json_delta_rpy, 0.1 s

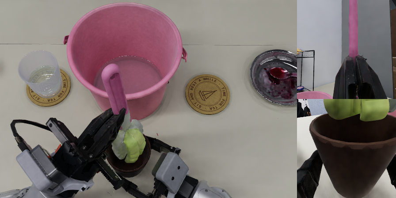R 247 -20 77, 48 87 -10, 88 -48 0, 73. L 242 -14 307, 58 -60 55, -72 -69 0, 2. Camera 82 -59 693, 42 2 -91, 4 -100 0

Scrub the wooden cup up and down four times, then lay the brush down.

{"right": {"grip": 0.39}, "left": {"position": {"x": 2.4, "y": 1.0, "z": 3.5}, "rotation": {"roll": 2.4, "pitch": 0.9, "yaw": 0.0}, "grip": 0.00}}
